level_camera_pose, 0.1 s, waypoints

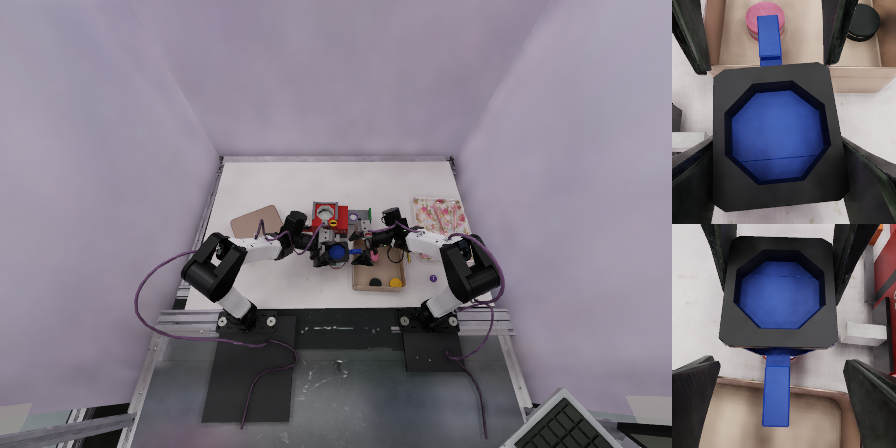R 66 860 400, -92 37 -7, -7 1 100, 85. L 0 866 393, 93 38 -2, -2 -1 -100, 78. Camera 945, 1 86 51, 100 -1 0
R517715350408537493493501600085 L500716348593538498498499400078

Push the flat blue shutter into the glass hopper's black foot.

R513715350408539493492500600086 L500716348592538498498499400063
